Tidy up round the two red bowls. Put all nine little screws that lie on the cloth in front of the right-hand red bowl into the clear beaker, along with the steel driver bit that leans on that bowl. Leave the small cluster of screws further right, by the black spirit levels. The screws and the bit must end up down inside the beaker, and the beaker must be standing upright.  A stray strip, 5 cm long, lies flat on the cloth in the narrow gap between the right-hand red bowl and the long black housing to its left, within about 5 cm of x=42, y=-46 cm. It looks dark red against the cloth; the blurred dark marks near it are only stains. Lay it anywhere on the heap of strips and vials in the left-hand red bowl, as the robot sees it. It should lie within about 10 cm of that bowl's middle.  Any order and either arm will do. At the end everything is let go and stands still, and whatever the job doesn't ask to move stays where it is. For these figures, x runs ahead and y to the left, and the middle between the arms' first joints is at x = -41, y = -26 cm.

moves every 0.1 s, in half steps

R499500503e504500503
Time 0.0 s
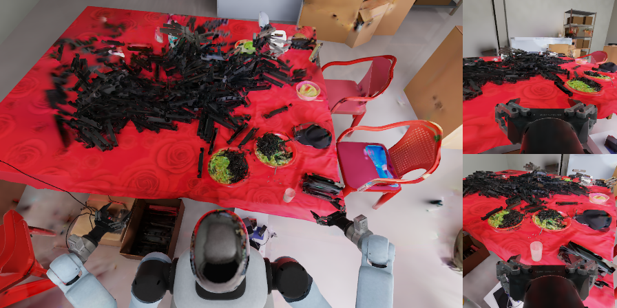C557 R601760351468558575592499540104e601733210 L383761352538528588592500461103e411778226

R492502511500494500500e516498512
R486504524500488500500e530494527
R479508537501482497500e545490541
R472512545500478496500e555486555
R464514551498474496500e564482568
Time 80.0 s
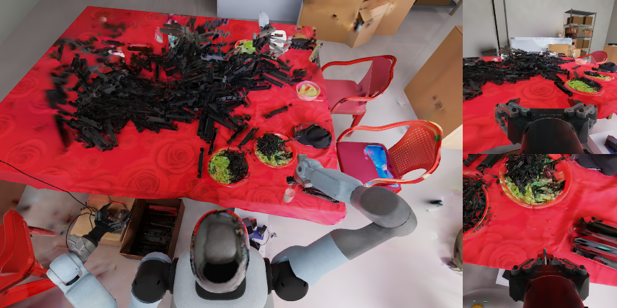C557 R580784388501597526600499502006e606654303 L383761352538528588592500461103e411778226

R506504449
R502500478e496488484
R500500496e489488497
R502498504
R499498503
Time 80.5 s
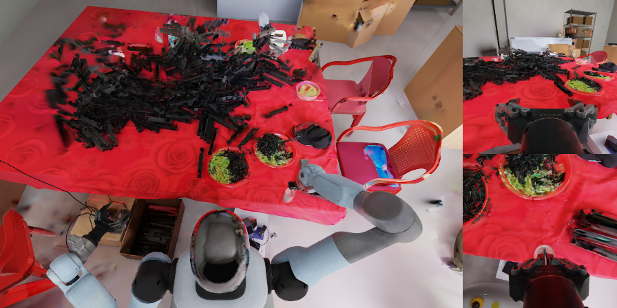C557 R581785381500597525600499503006e606652299 L383761352538528588592500461103e411778226

R497496504
R497496504
R499498503
hold
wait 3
R501524502
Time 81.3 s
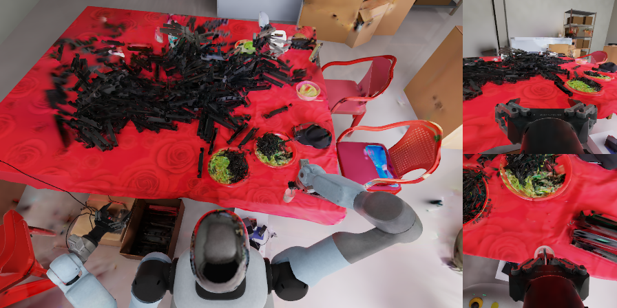C557 R581785382500597525600499504006e606653299 L383761352538528588592500461103e411778226

R503548501
R503566496e487512548
R501568497e481512553
R504562495
R503554496
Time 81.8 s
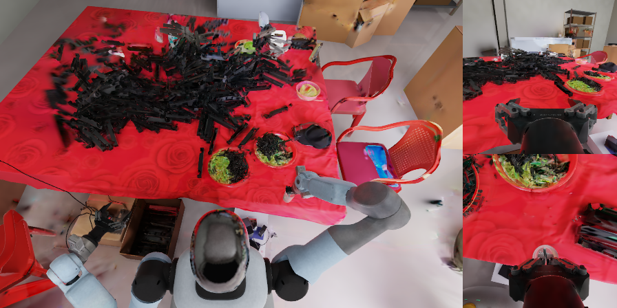C557 R581800382500597525600499504006e605657309 L383761352538528588592500461103e411778226

R500528500
R502510499
hold
hold
R501500502503500501514
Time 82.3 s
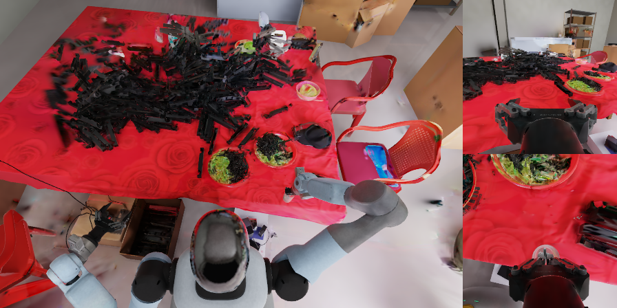C557 R581802382500597525600499504007e605658310 L383761352538528588592500461103e411778226

R501498502501500502509
R499470498498500501506
R501442502
R497424511
R493422513e458442473
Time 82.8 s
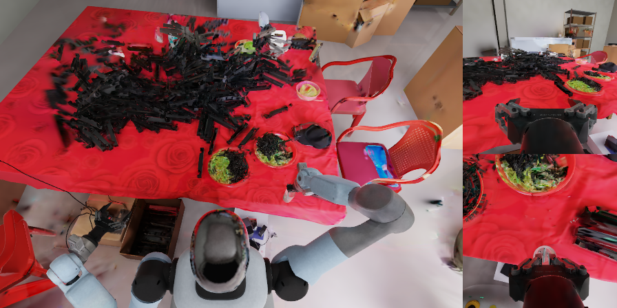C557 R580791382499597524600500504014e603653306 L383761352538528588592500461103e411778226

R480444538508506498500e447452506
R475468559511510494500
R464492563511510494500
R463498570513512495500
R460502569513514495500
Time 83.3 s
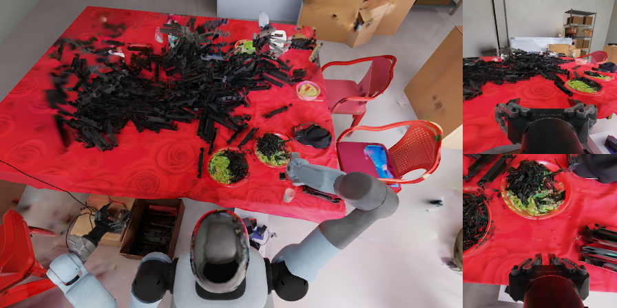C557 R573785397506594534600496493014e593649314 L383761352538528588592500461103e411778226

R461502571515516494500e491530550
R458502573518518495500e498540551
R453502573517518498500
R454500575518518495500
R454500579519520494500e512576560
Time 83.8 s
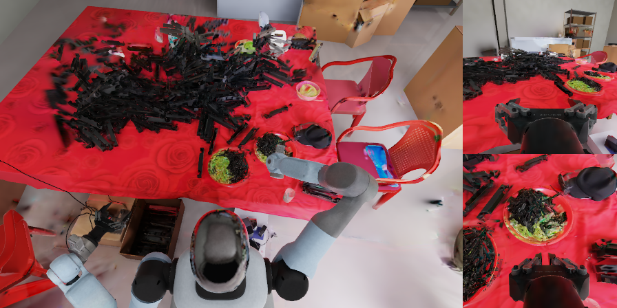C557 R564784415518587545597493476014e590656327 L383761352538528588592500461103e411778226

R452504579519520497500e499576564
R450504580519520497500
R452502583518520495500
R452500583518520495500e448562564
R454500587518520495500e445566562
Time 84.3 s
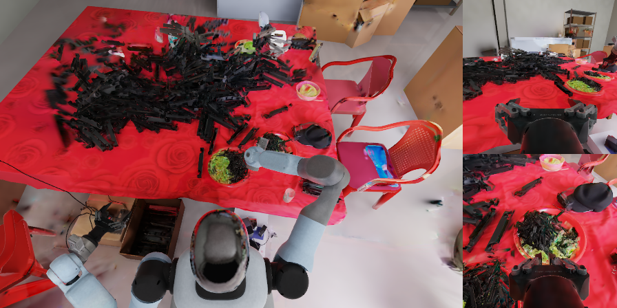C557 R551785437533577555589494455014e580674345 L383761352538528588592500461103e411778226

R452502588518518495500
R451504590516518496500
R454504591516518496500e428576548
R457518589516516496500e433594543
R460542581513516500500
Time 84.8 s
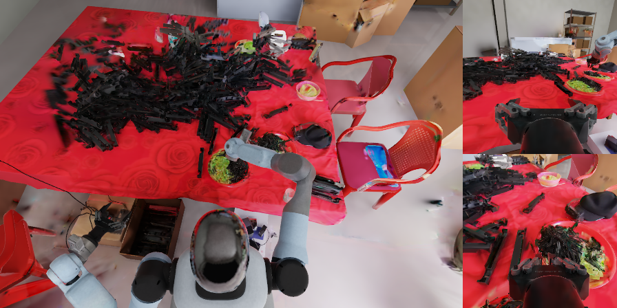C557 R538788459544567559582498442014e562693357 L383761352538528588592500461103e411778226

R467558568508512498500
R476566561508508498500
R487556543506504499500e463596507
R496546527e485584501
R500528509
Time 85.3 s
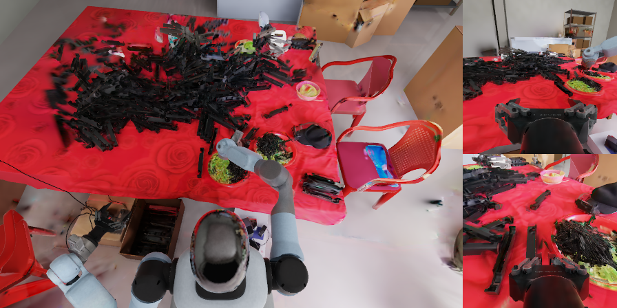C557 R533801470547564560579499439014e548713360 L383761352538528588592500461103e411778226

R502508504
R497498504
R499498503
hold
hold
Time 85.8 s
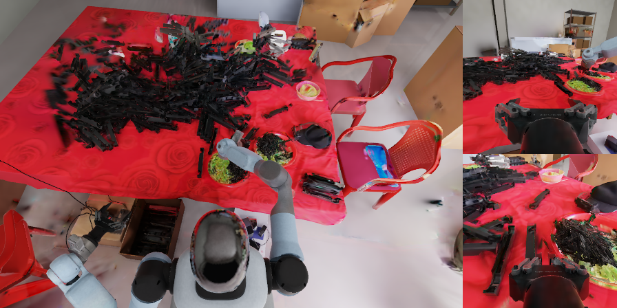C557 R533801470547564560579500438014e548714360 L383761352538528588592500461103e411778226

R509506516496496502491
R521512530493492504491
R538516541491490505495
R547520545491490505500e520536496
R549524544496494505500e503548494
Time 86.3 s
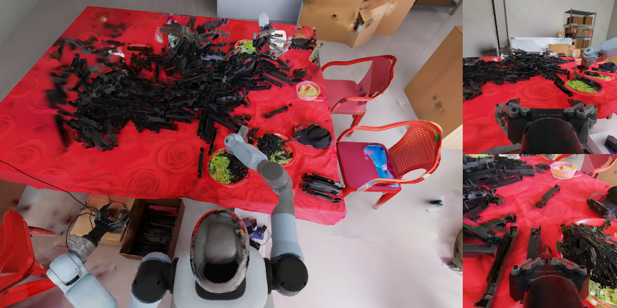C557 R538805479539570560585498447002e549719360 L383761352538528588592500461103e411778226

R543534541497498506500
R531532528
R522524520
R518520508
R521512500
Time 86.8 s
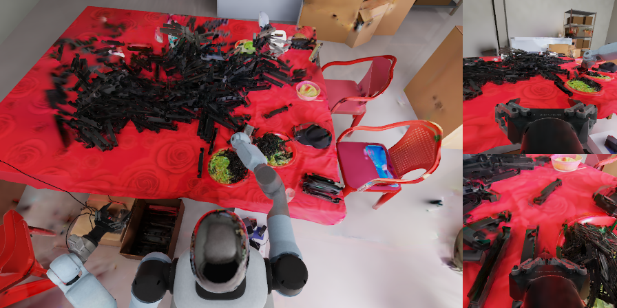C557 R543812484537571560585500448002e544727359 L383761352538528588592500461103e411778226

R513506500
R509506500
R507506501
R504506500
R504506498
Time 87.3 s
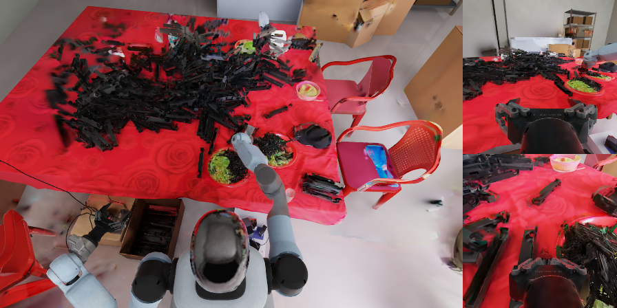C557 R544813485537571560585500447002e544728359 L383761352538528588592500461103e411778226

R503506496
R493506490
R482506483
R471506480
R466506480
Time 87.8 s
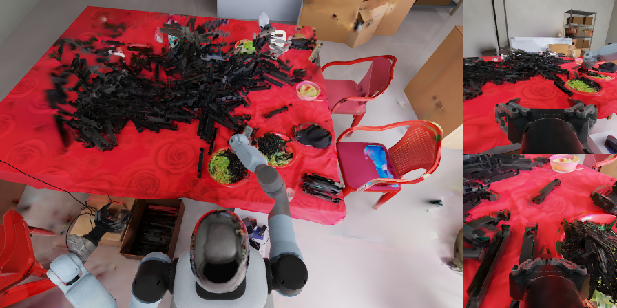C557 R542813482538570560585499447002e546726359 L383761352538528588592500461103e411778226

R466506480
R466506480
R479506486
R487506493
R495506496
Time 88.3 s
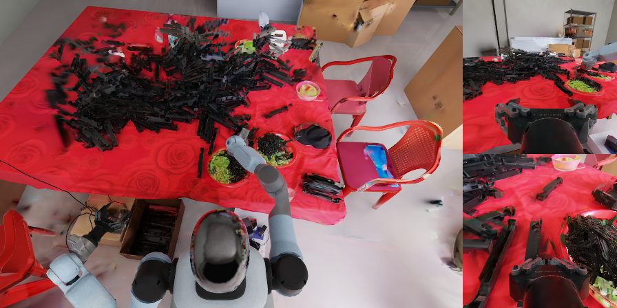C557 R537813480538570560585499447002e546725359 L383761352538528588592500461103e411778226

R497506495
R495506496
R495506496
R497506495
R498506496
R496504497
R498504496
R498504496
R498504496
R498504496
R498504496
R499504498
R499504498
R499504498
R499504498
R493484483500500500512
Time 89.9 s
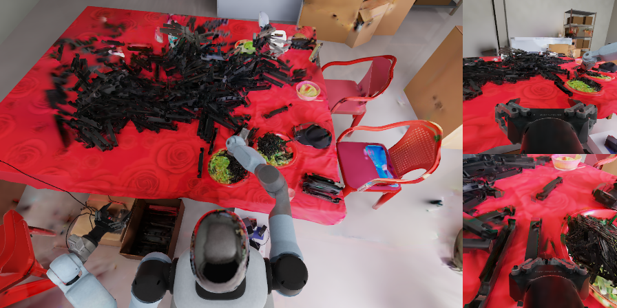C557 R537813480538570560585499447002e547725359 L383761352538528588592500461103e411778226

R487462468500500500512
R478456451500494500509
R475454441502488499500
R477468442502486499500
R480474454502486499500e558478489
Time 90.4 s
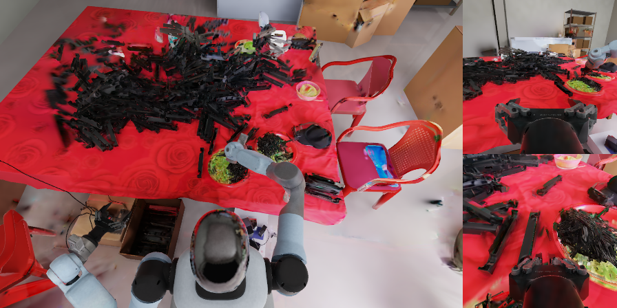C557 R532807465534572560588499452013e562715359 L383761352538528588592500461103e411778226

R491480480504492498500e533494494
R497486499
R502488508
R506488511
R507488510
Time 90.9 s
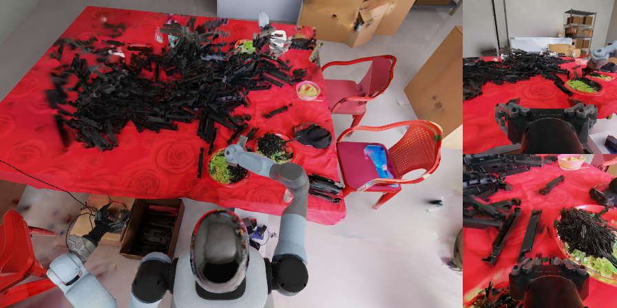C557 R531806462532572562589499455013e566714358 L383761352538528588592500461103e411778226

R507490508
R503492505
R503494505
R502496504
hold
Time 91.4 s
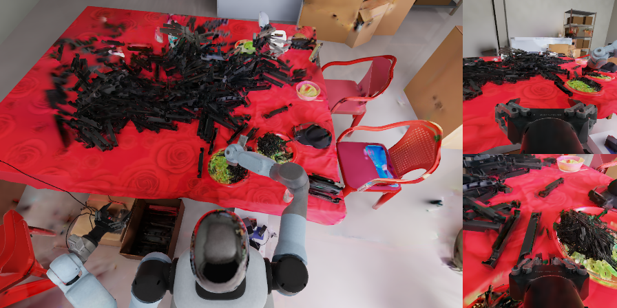C557 R531805463533571563589499455013e565714358 L383761352538528588592500461103e411778226

hold
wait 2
R511502517502506499492
R523504533504512498492
R533508548505518497495
R539512556507520496500
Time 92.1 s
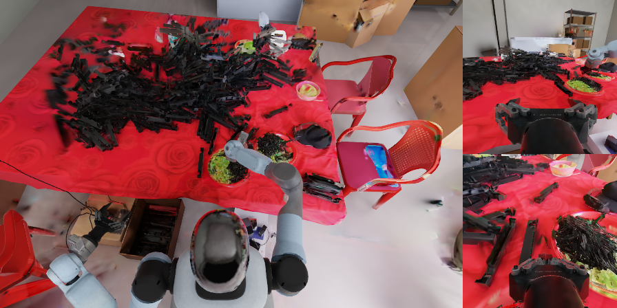C557 R535805469538569562586499448002e560717359 L383761352538528588592500461103e411778226

R543514559505516497500
R546516555504512498500
R543520541502508499500
R532524526
R522522511
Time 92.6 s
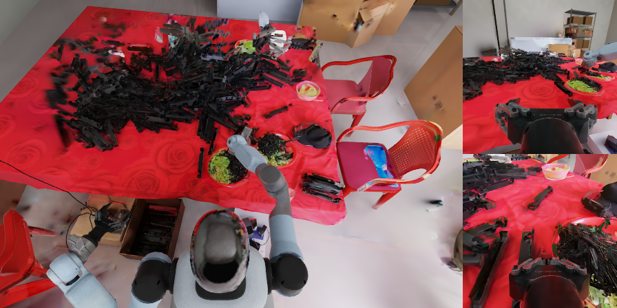C557 R544809481544566561581500441001e547726359 L383761352538528588592500461103e411778226

R517516502
R509514500
R504516498
R503518496
R500520496499500498505
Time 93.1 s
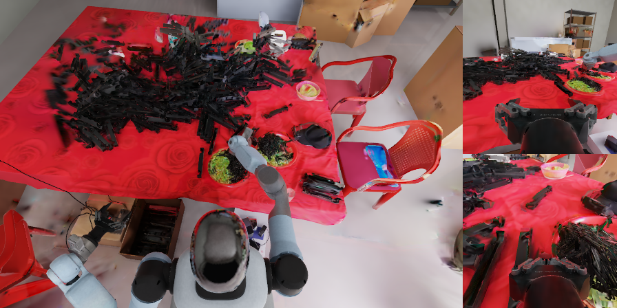C557 R545811482544566561581500441001e546728359 L383761352538528588592500461103e411778226

R500520496499500498505
R503516496
R501510497
R500510496
R500510496
R500510496
R500510496
R500508496
R500508496
R498508496
R498506496
R500506496
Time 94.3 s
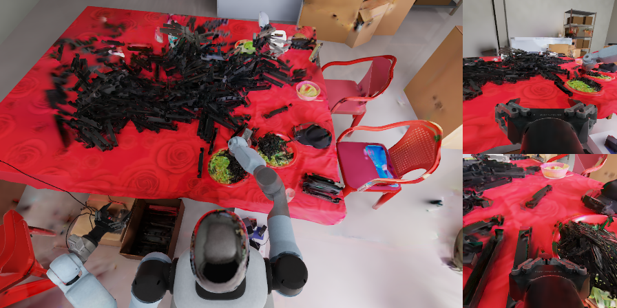C557 R545812482545565561581499441001e545729358 L383761352538528588592500461103e411778226

R500506496
R498506496
R498506496
R498506496
R500506496
R491506491
R482506487
R475506484
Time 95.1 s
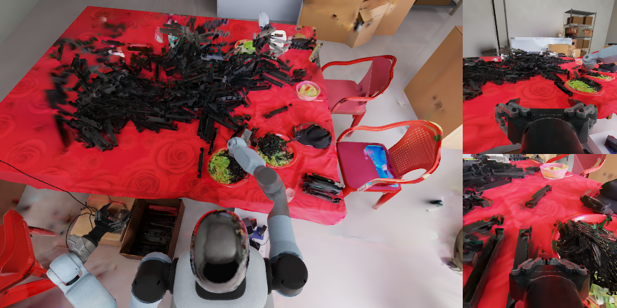C557 R545812481546565561580499441001e545729358 L383761352538528588592500461103e411778226

R470506482
R468506483
R466506484
R466506484
R465506482
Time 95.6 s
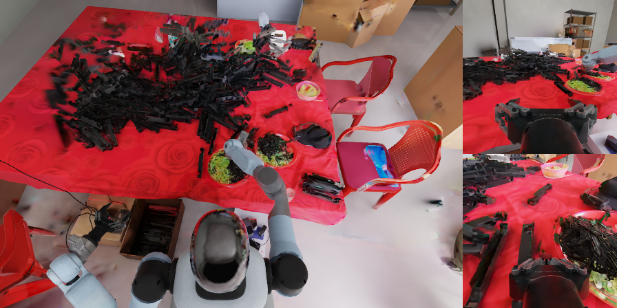C557 R540812478546565561580499440001e546728359 L383761352538528588592500461103e411778226

R473506487
R481506494
R486506496
R488506495
R488506495
R488506495
R488506495
R488506495
R489506497
R489506497
R488506495
R488506495
R489506497
R486486487497498504513
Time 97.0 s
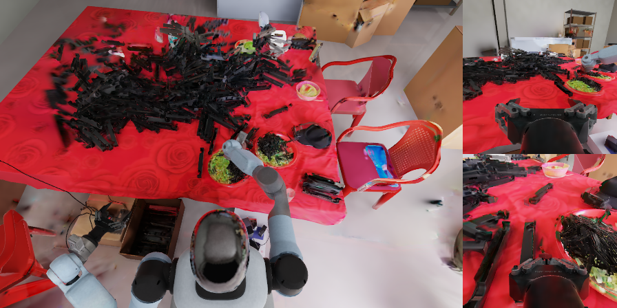C557 R538812476546565561581499441002e547726359 L383761352538528588592500461103e411778226

R484466479497498504513
R476458461496492505510
R471456450496484505500
R470468453494480506500
R470478462494480506500
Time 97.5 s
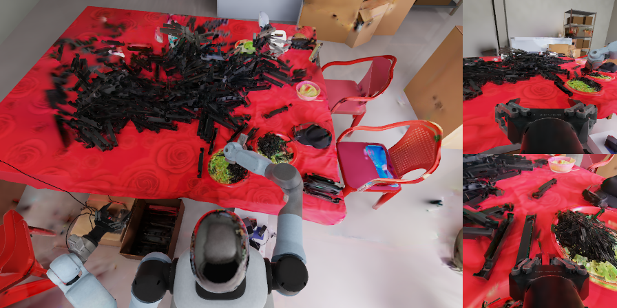C557 R534807465537570561586498449014e561717359 L383761352538528588592500461103e411778226

R482482483497490504500
R493484499
R496486505
R497486506
R498486505
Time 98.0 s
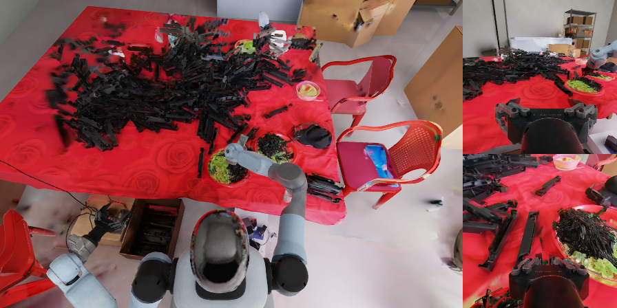C557 R532806463535571561587499452014e565715358 L383761352538528588592500461103e411778226

R498488505
R499494503
hold
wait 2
R511508521500480500500
R522520540500460500500
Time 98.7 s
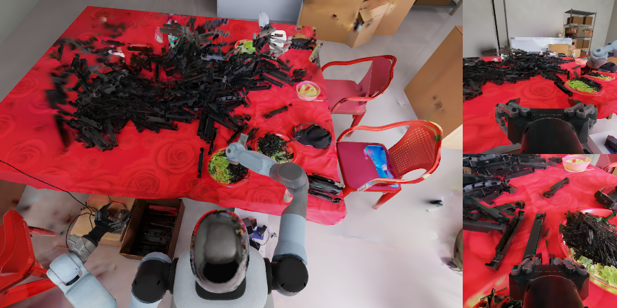C557 R531806467527571565592500462014e566715358 L383761352538528588592500461103e411778226

R538532532499474498500
R525538521499492498500
R502534512
R505526504
R505514502
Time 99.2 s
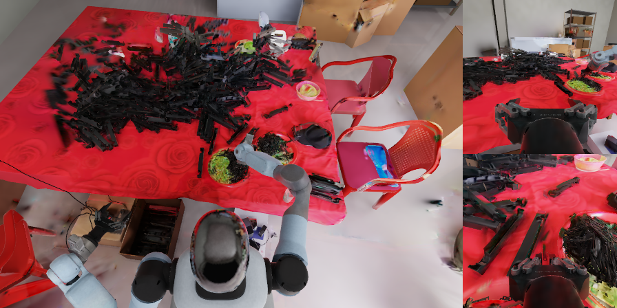C557 R536812472523571567595499469014e569717357 L383761352538528588592500461103e411778226

R502512499
R501510497
R499508498
R499506498
R499506498
R499506498
R501506497
R501506497
R501506497
R501506497
R501504497
R501504497
R501504497
R499504498
R499504498500498500493
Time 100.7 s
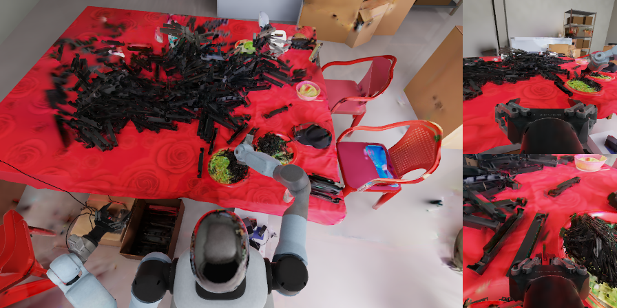C557 R536812472523571567595499469014e568718357 L383761352538528588592500461103e411778226

R501506497500498500493
R500504496
R500504496
R492484489
R483466482
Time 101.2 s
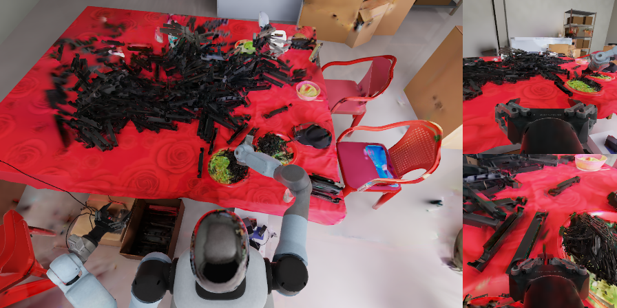C557 R535812470522571566595499470006e570717357 L383761352538528588592500461103e411778226

R473442476
R472424474
R476428477
R478442480
R489462492
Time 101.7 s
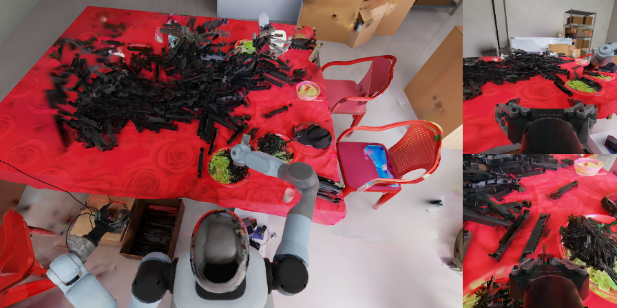C557 R530801462522572566595498470006e574710356 L383761352538528588592500461103e411778226

R496476505
R502484508
R502484508
R502484508
R502484508
R502488508
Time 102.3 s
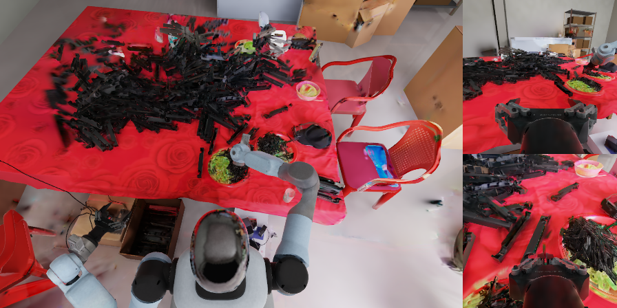C557 R530800462522571567595499470006e574709355 L383761352538528588592500461103e411778226

R502492504
R502496504
hold
hold
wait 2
R488482482
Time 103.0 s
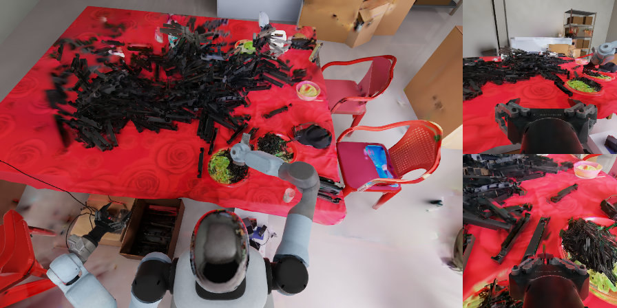C557 R530798462522571567595499469006e574708355 L383761352538528588592500461103e411778226

R476464461
R454452432
R442452411
R431470399
R432488396
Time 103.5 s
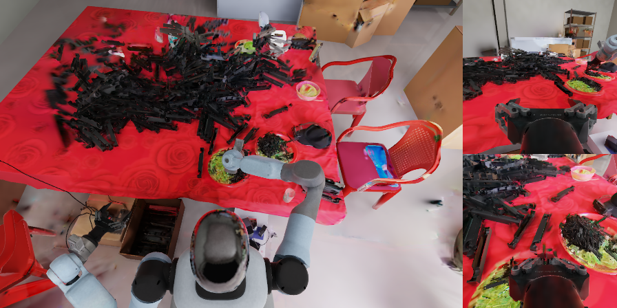C557 R519788444523570567595499468006e576701354 L383761352538528588592500461103e411778226

R437514400
R439528408e465486512
R458536434e465488510
R477536458
R492522481
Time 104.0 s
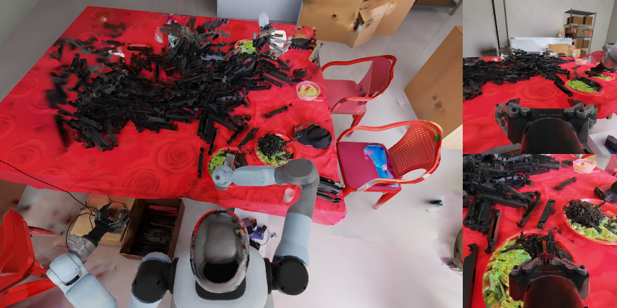C557 R509793428522570568595500469006e571700356 L383761352538528588592500461103e411778226

R496514488
R500504496
R500504496
R500504496
R500504496
R501504497
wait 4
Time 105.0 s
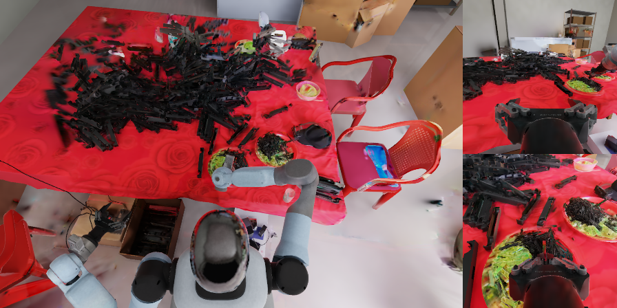C557 R509795427522571567595499470006e570700356 L383761352538528588592500461103e411778226

R500500500500500500524
R498498501500500500524
R496474488500500500517
R492450477500502500505
R483426459e495432491
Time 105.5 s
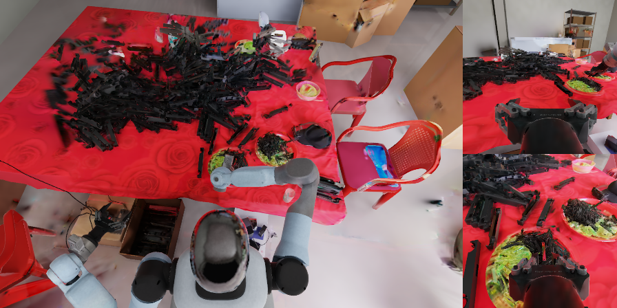C557 R508789423523571566595499469029e570696356 L383761352538528588592500461103e411778226

R479418445e492422486
R480428454
R485450465
R492474481
R495488496
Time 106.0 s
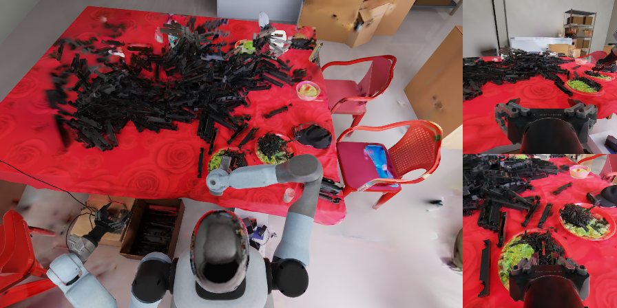C557 R505777414522571567595499469029e569686354 L383761352538528588592500461103e411778226

hold
hold
hold
hold
hold
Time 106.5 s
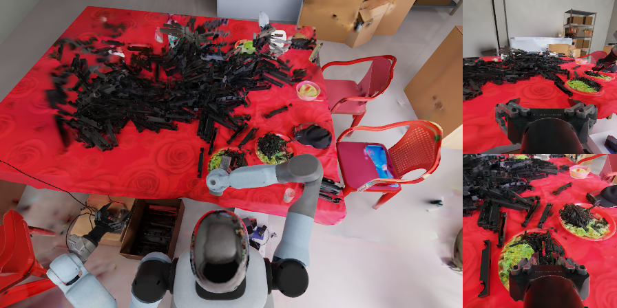C557 R505777414522571567595499469029e569686354 L383761352538528588592500461103e411778226

hold
hold
hold
hold
hold
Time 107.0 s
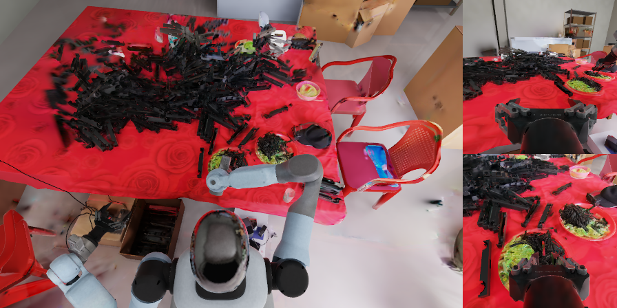C557 R505777414522571567595499469029e569686354 L383761352538528588592500461103e411778226

hold
hold
hold
hold
hold
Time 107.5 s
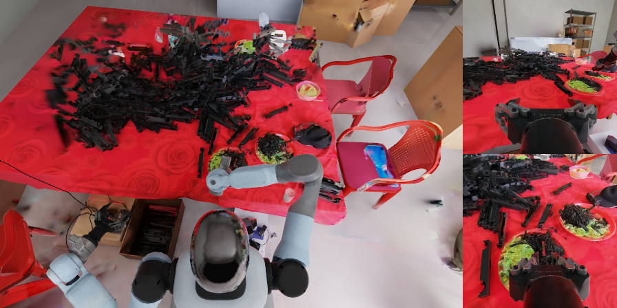C557 R505777414522571567595499469029e569686354 L383761352538528588592500461103e411778226

done
